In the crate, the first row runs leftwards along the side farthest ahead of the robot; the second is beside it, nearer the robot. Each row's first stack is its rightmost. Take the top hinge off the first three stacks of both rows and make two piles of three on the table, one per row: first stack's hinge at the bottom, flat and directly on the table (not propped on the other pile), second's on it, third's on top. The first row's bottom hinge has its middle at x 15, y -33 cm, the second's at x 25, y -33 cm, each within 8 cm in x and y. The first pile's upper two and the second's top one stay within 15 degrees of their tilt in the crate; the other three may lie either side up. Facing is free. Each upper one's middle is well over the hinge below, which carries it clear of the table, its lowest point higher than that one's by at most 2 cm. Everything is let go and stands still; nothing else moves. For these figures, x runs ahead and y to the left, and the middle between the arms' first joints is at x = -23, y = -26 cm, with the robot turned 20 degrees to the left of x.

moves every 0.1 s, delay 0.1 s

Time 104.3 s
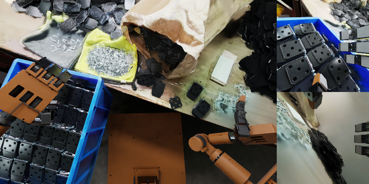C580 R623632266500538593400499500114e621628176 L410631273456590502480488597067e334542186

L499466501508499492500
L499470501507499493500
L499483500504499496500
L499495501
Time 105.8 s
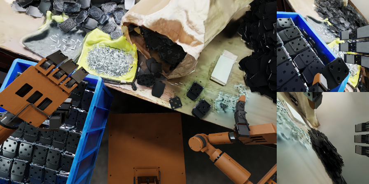C580 R623632266500538593400499500114e621628176 L436620274465593515495482598067e336549198

L569502496497513500500
L569504494497511500500
L569504493497510500500
L569508488496508500500
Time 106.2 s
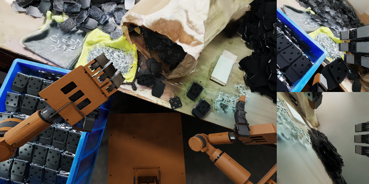C580 R623632266500538593400499500114e621628176 L468621273467593518514485598067e349564224

L568509488496506500500
L567512485495505501500e560529544
L565513484496504502500e565529537
L565515480496502501500
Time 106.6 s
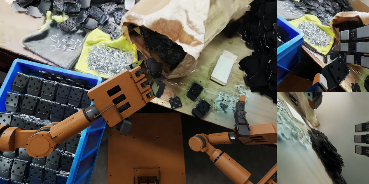C580 R623632266500538593400499500114e621628176 L495626269466593517522490597067e373576243

L565516480497501501500
L565517479497500502500
L564516479497500502500
L564515481496500502500
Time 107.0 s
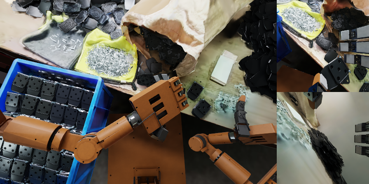C580 R623632266500538593400499500114e621628176 L522633262464592514522494597067e402586250

L564515485497500502500
L565514497498500502500
L564512509498499501500
L554509526
